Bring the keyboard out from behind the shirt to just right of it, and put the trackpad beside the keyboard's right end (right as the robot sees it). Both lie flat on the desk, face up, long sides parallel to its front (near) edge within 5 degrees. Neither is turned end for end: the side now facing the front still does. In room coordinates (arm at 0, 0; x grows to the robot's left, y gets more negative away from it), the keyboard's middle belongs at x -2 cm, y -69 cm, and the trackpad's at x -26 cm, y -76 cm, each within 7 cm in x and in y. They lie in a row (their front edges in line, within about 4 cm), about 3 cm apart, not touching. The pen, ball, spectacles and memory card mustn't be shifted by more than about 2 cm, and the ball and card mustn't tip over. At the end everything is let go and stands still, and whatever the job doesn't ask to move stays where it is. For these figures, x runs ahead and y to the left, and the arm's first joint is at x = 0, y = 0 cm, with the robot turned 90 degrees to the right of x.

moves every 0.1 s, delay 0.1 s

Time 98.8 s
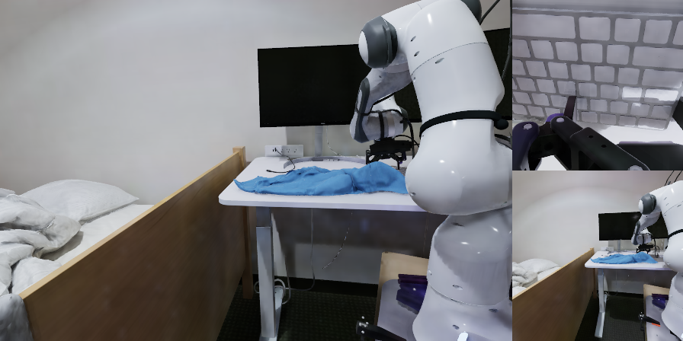C514 R637576517527591531407516533088e586467398

R504499483498497503500
R503499484498497503500
R502499485498497503500
R502499485498497503500
R502499485498497503500
R502499485498497503500
R502499485498497503500
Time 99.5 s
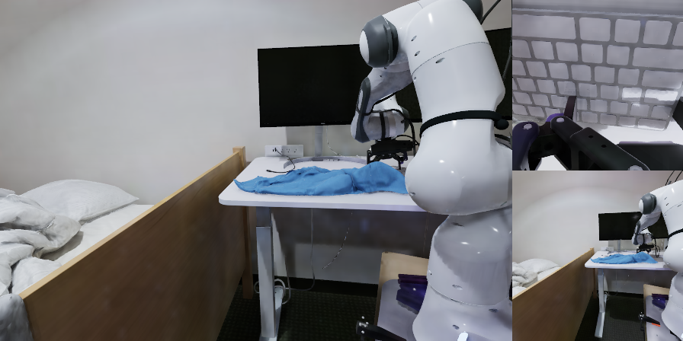C514 R638576516527591531407516533088e587467398

R502499486498498503500
R500499489499498503500
R498499494
R497499498
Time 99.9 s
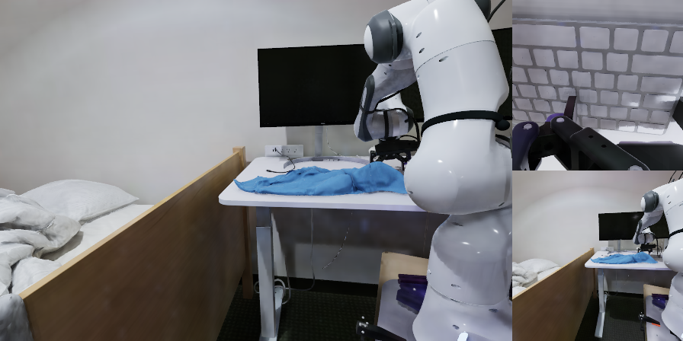C514 R639577513525592530406515531088e588465396

R496498500
R496498501
R496498502
R496498502
R496498502
R496498502
R496498502
R496498502
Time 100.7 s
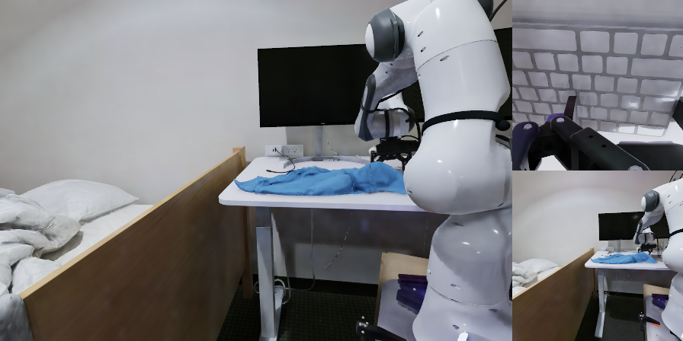C514 R639577512524592530406514531088e589465395

R496498502
R499498502
R503498501
R507498500
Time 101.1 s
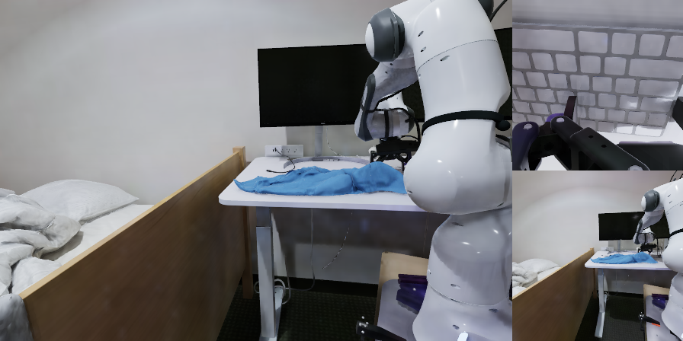C514 R639577512523592530406514530088e589465395

R510498499
R511498499500501499500
R513498498
R515498498
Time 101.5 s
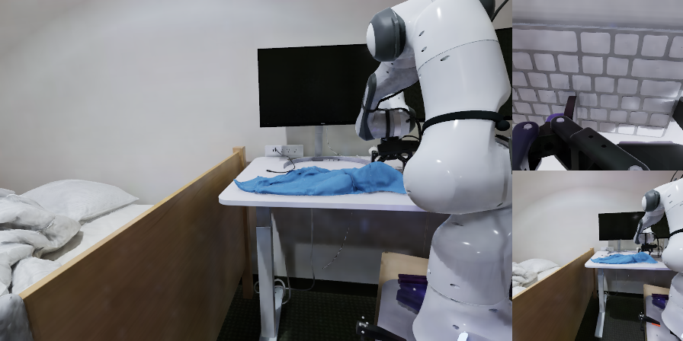C514 R640577512523592530406513530088e589465395

R517498497
R518498496
R517498497
R513498498
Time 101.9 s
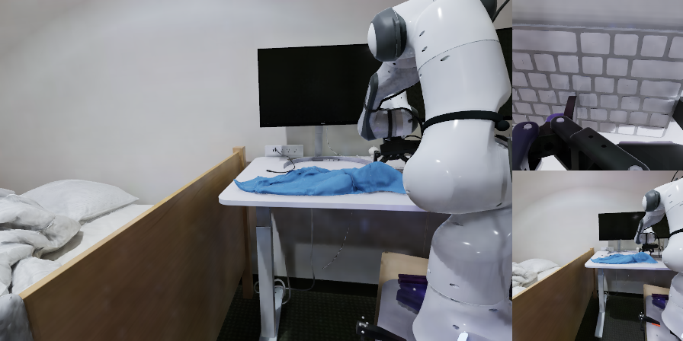C514 R642577511523593530406514530088e590465395

R510498499
R508498500
R508498500
R507498500
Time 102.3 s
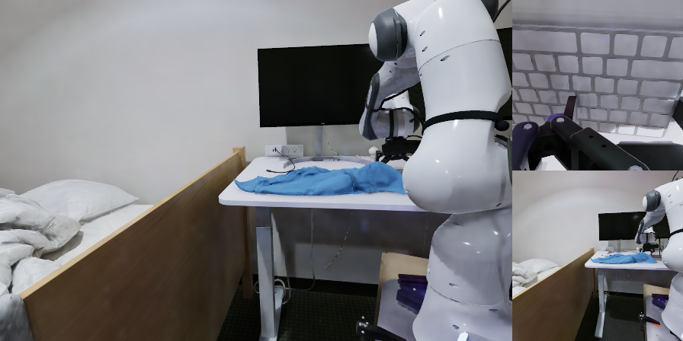C514 R644577510523593530406514531088e591465395

R506498501
R505498501
R504499501
R504499501
R504499501
R504499501
R504499501
R504499501
R504499501
R503499501
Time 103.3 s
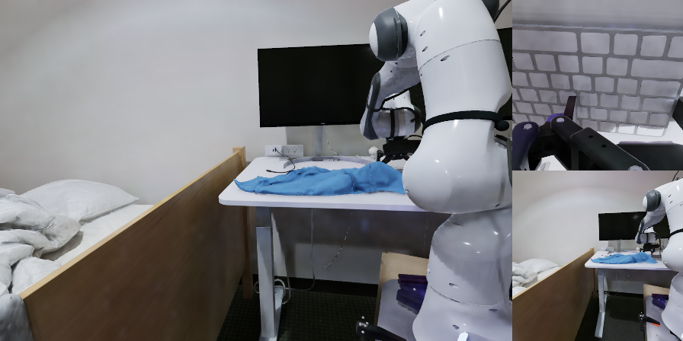C514 R644576510523592530406514531088e591464395

R503499501
R502499502
R501499502
R501499502
R501499502
R501499502
R501499502
R501499502
R501499502
R501499502
R501499502
hold
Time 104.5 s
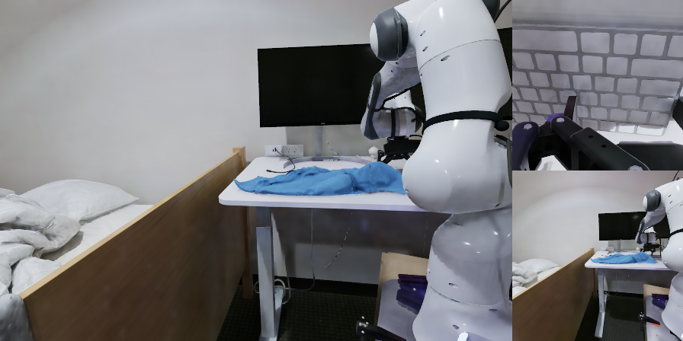C514 R645576510524592530406514531088e591464395

hold
R499500502
R499500502
R495494503
R491487504
R492476504
R494467503500502501500
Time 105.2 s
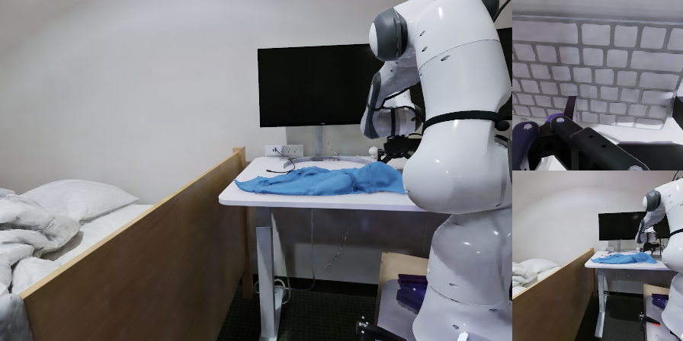C514 R645574511525592531406515530088e591464395

R496472498499516502500
R498480495499529502500
R497489494500538501500
R497497496500542501500
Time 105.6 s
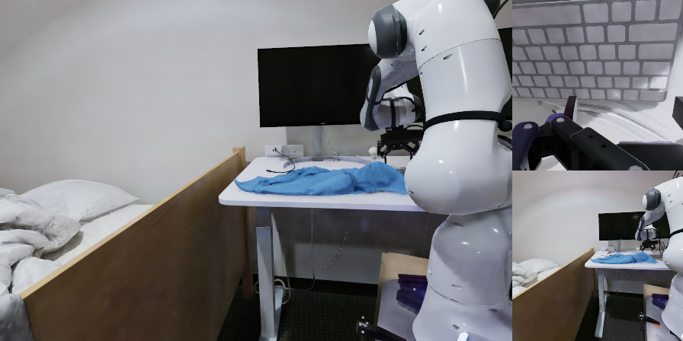C514 R647566512529592528411515544088e589463393

R500501498500545500500
R504504500500546498500
R507505501500546497500
R508505502500546497500
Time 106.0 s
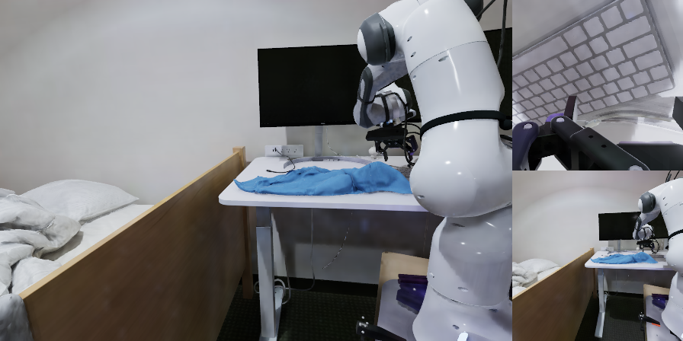C514 R647565510537592514437514577088e584466396

R508505502500546497500
R507505503500546497500
R504506503500546498500
R502508504501546498500
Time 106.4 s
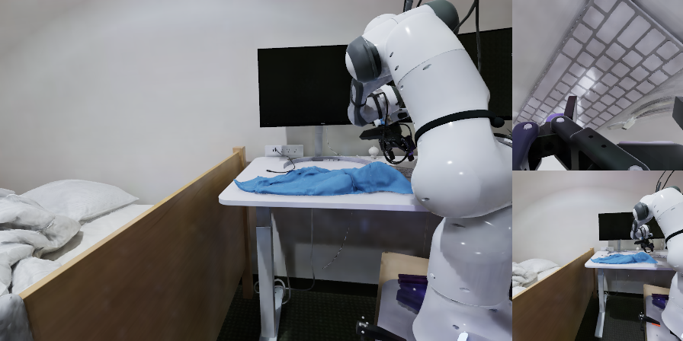C514 R650565509542591496477515596088e580473404

R501514505501535499500
R501519505500525500500
R500521504500515501500
R498520502500510502500
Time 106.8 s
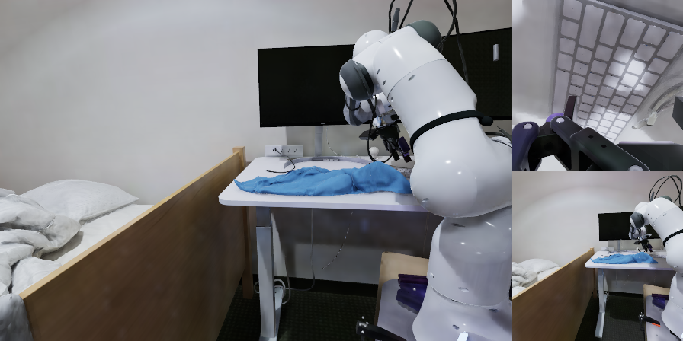C514 R652567510542589484509514599088e579481411

R496518501500507503500
R494517500500506503500
R493517499500505503500
R492517499500505503500
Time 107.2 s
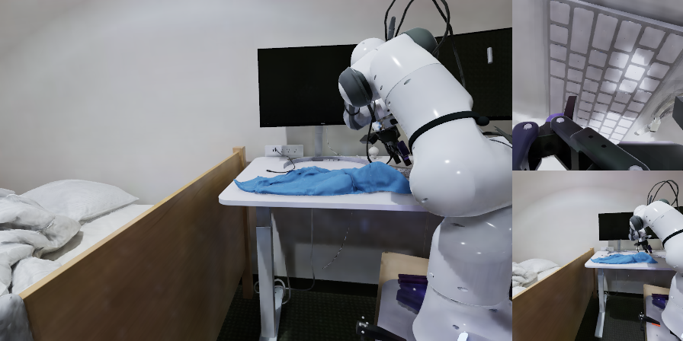C514 R653570510542589482511514598088e579484413

R492518499500504504500
R491518499501504504500
R491517499501504504500
R491517499502504504500
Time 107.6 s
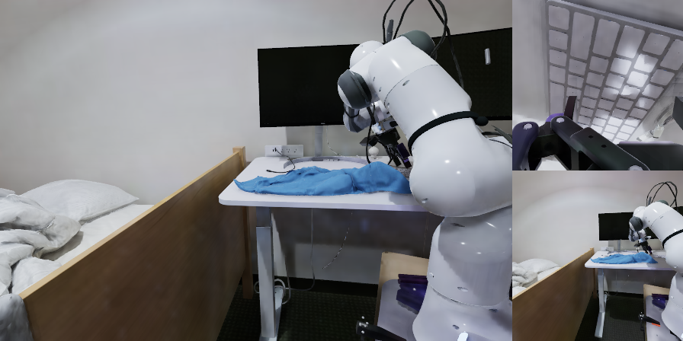C514 R653572509543588481512515598088e579485414

R491516499502504504500
R491516499502504504500
R491514498502504504500
R491513498502504504500
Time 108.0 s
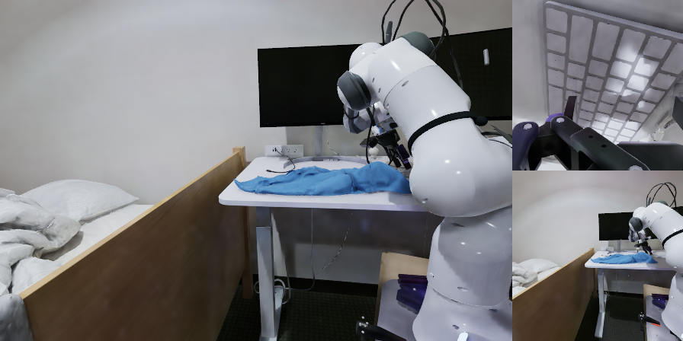C514 R653573509543588481512515598088e579485414

R490513498502504504500
R490512499502503504500
R490512499502503504500
R490512498502503504500
R490512498501503504500
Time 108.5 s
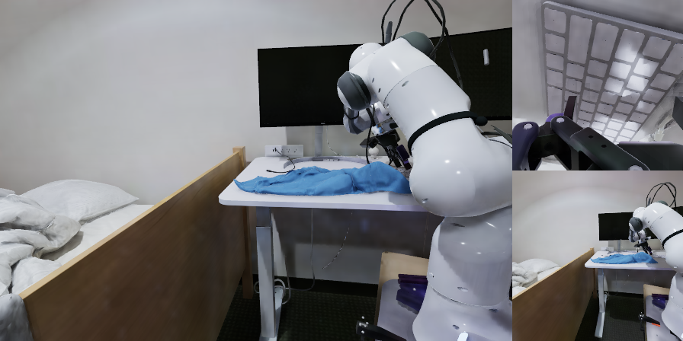C514 R653573509543588481512515598088e579485414

R490512498501503504500
R490512498501503504500
R490512498501503504500
R490512498501503504500
R490512498501503505500
R491510498501503504500
R495507498501503503500
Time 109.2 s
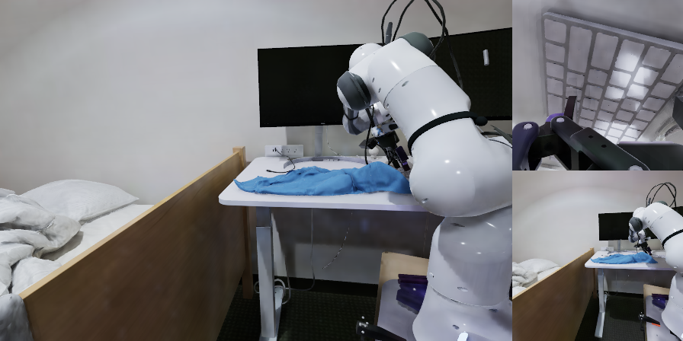C514 R651575509541589481513515598088e578485414

R497504499501502502500
R498503499501502502500
R498503499501502502500
R498503499501502502500
R497503499501502502500
R497503499501502502500
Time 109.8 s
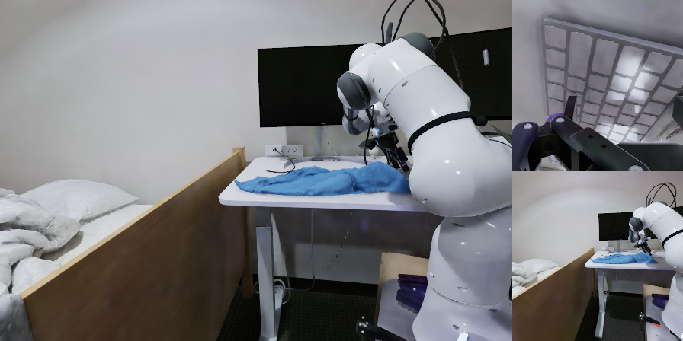C514 R651576509541589481514515598088e579485414

R498503499
R498502500
R498502500
R498502500
R498501500
R498501500
R498501500
R498501500
R498501500
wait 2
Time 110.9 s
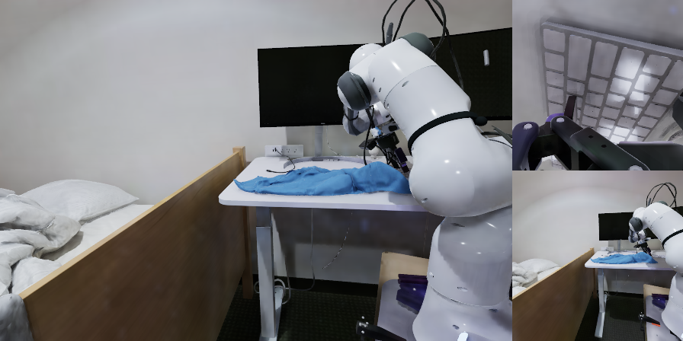C514 R651576509540590481515514598088e579485414

hold
hold
hold
hold
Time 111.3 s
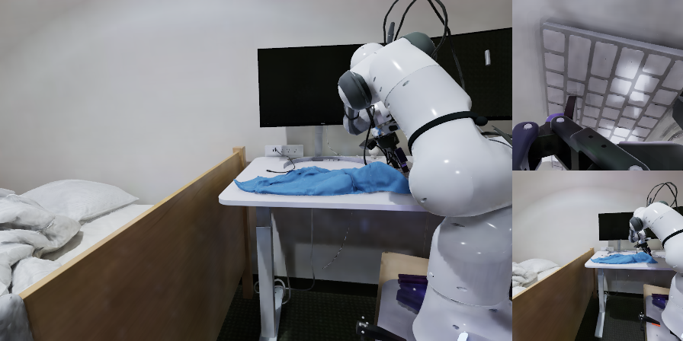C514 R651576509539590481515514598088e579485414

hold
R498500499
R498499498
R497499495
R497499491500498500500
R496499489
R496499486500497500500
R495498484499496500500
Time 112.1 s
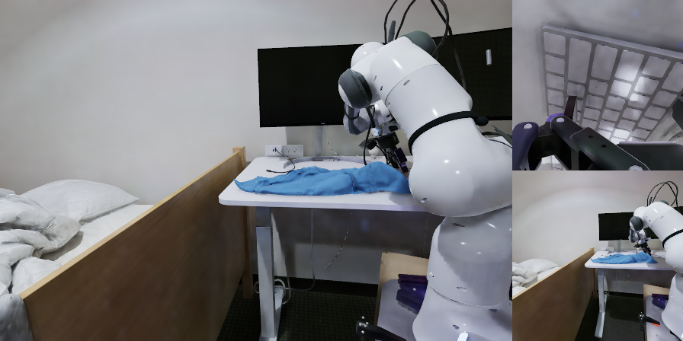C514 R650577509538591482515513598088e579484414

R495498482498495499500
R497498481498495499500
R498497480497494498500
R499497479497494498500
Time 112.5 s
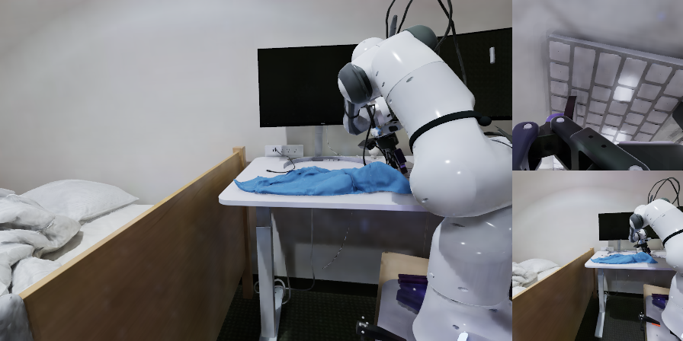C514 R648577507538591484513512598088e578482412

R500497478497494498500
R502497480497495498500
R503497482496496498500
R505497484496496498500
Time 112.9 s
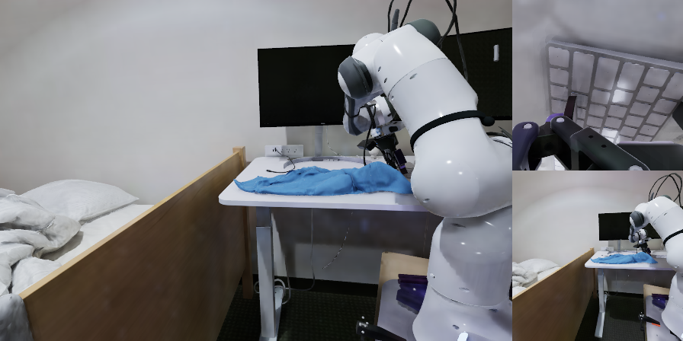C514 R647577506538592486511511599088e578479410

R506497486496496497500
R506497486496496497500
R506497487496497497500
R506497487496497497500
R506497487496497497500
R506497487496497497500
R506497487496497497500
R506497487496497497500
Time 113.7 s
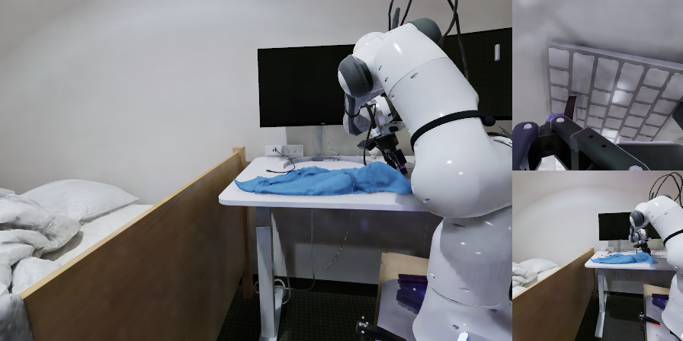C514 R646577505538591486510511599088e577479409

R506497488497497498500
R505497490498498499500
R504498493
R504498496
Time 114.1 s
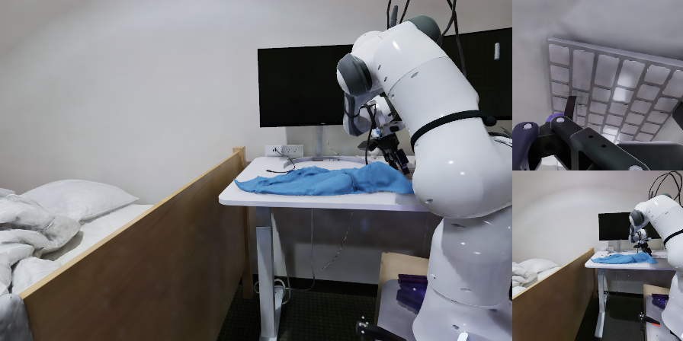C514 R647577503540591484508514599088e576478408

R504498498
R504498499
R503498499
R503498499
R503498500
R503498500
R503498500
R503498500
R503498500
R503498500
R503498500
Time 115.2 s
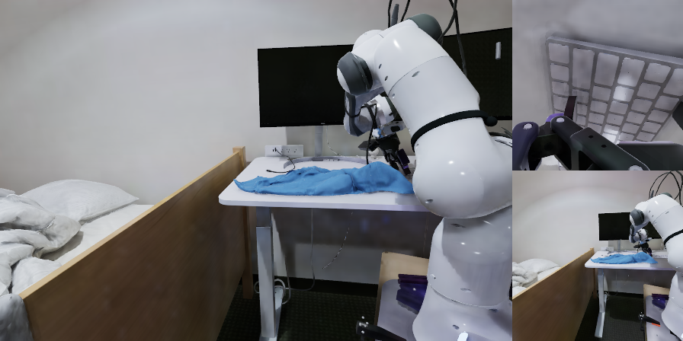C514 R647577502539591484507514599088e577477408

R502498501
R501498501
R501498502
R501498502
R501498502
R501498502
R501498502
R501498502
R501498502
R501492506
R502485511
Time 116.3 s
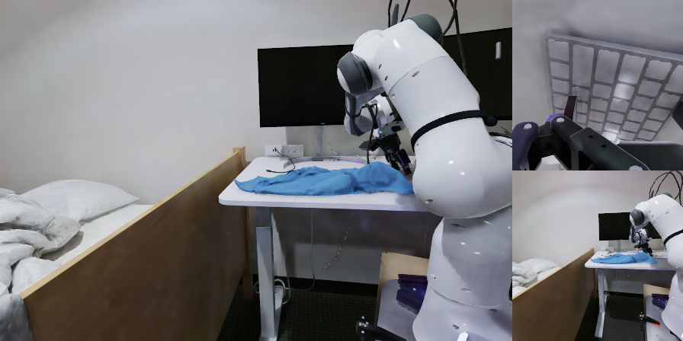C514 R648576501540590484508514599088e577477408

R501465511
R499446509
R499432506500499501500
R498424504500497502500
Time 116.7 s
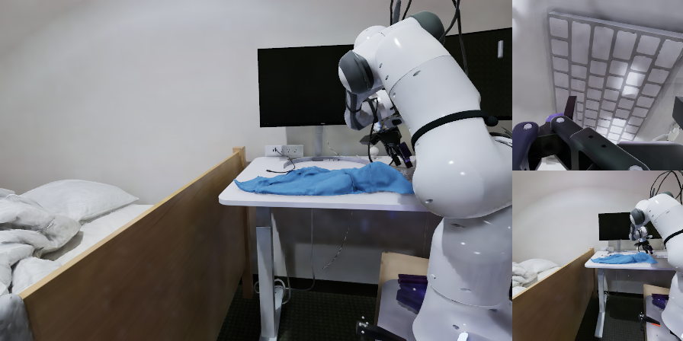C514 R650565503541590484507514599088e578475405

R500417501501489506500
R502414499502482508500
R504412496503477511500
R505411494504475512500
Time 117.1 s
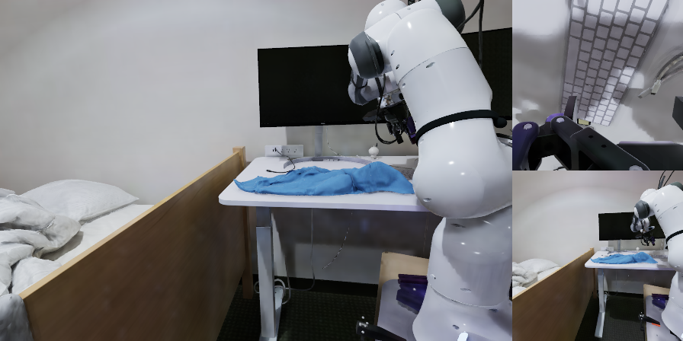C514 R651544504539592490495513599088e582468399

R506410494504474513500
R505410495504473513500
R503412498504472513500
R500413501505472513500
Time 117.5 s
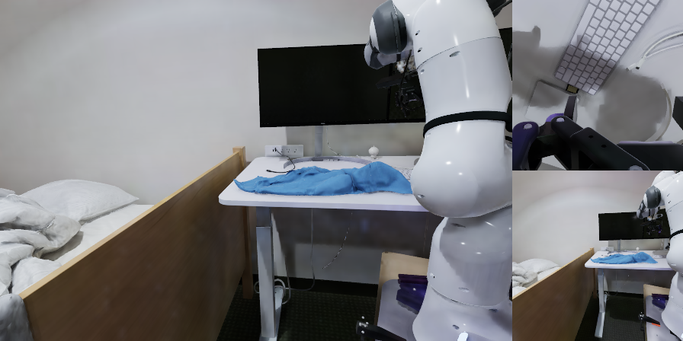C514 R656516500529596502467508594088e589460388

R496440505504480510500
R494467509502489506500
R491490512500495503500
R489502514499497502500
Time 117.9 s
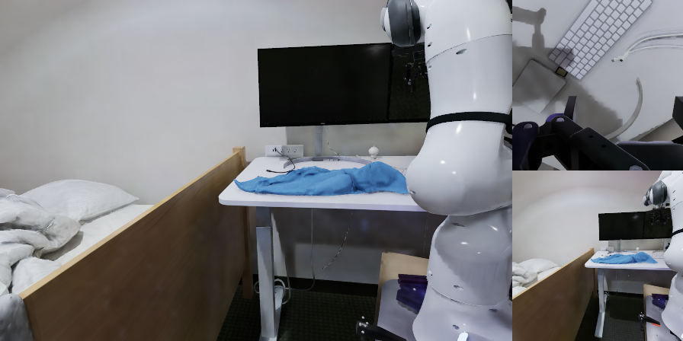C514 R658497497519597511450500587088e594458385

R490505515
R493503514
R495501513
R495500512
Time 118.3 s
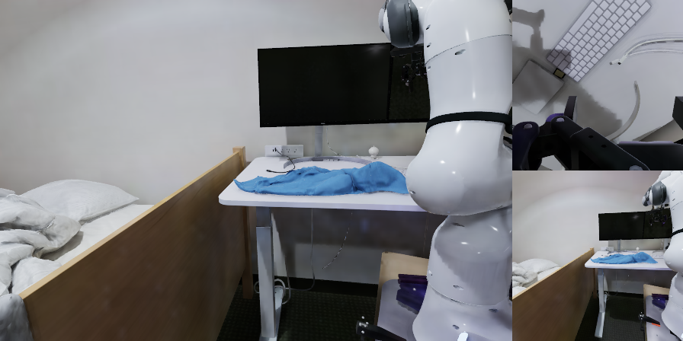C514 R657498498519598510448501586088e594459385

R495499511
R494499511
R494500511
R494500511
R496500510
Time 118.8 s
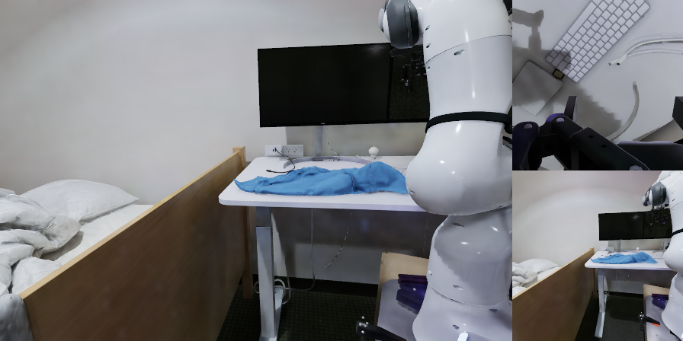C514 R656498498518598510448501586088e594459386

R497499509
R497499509
R498499507
R498499506
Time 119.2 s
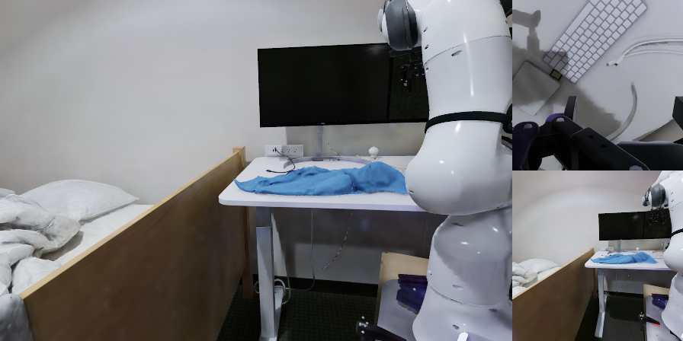C514 R656498499518598510448500586088e594460387

R498499505
R498499505
R498499505
R498499504
R498499504
R498499504
R498499504
R498499504
R498499504
R499500503
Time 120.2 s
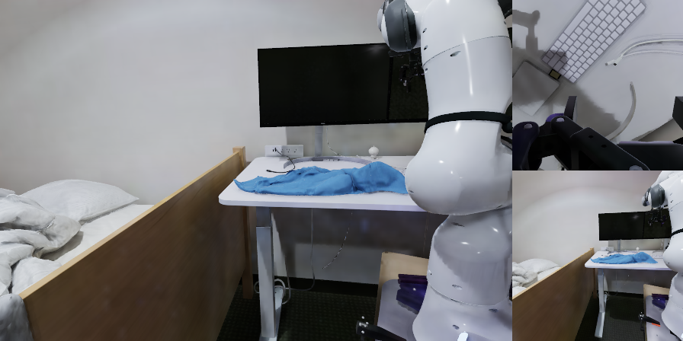C514 R656498500518598511448500586088e594460388

R500500502
hold
hold
hold
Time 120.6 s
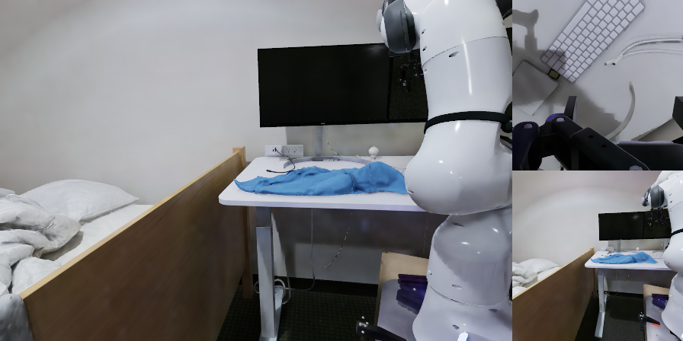C514 R656498501518598510448500586088e594460388

hold
hold
hold
hold
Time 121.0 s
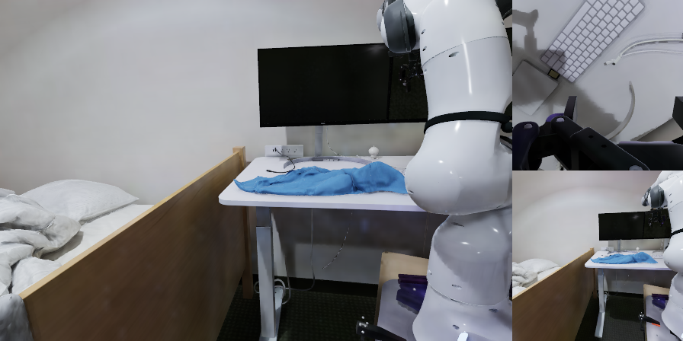C514 R656498501518598511448500586088e594460388

hold
hold
hold
hold
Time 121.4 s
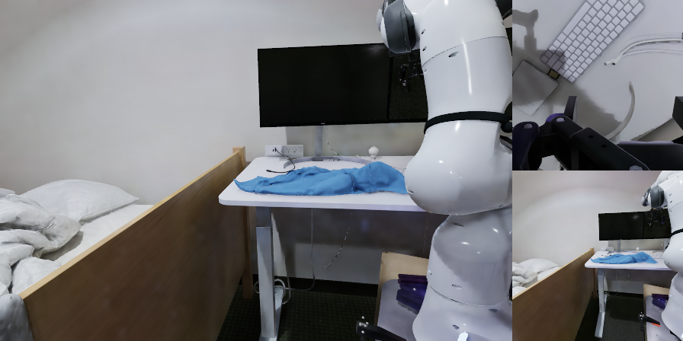C514 R656498501518598511448500586088e594460388

hold
hold
hold
hold
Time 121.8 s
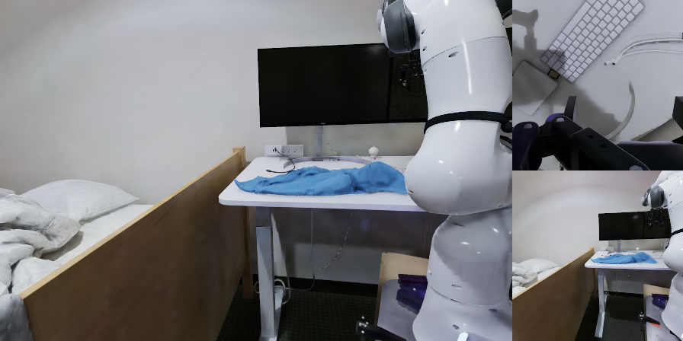C514 R656498501518598511448500586088e594460388

done
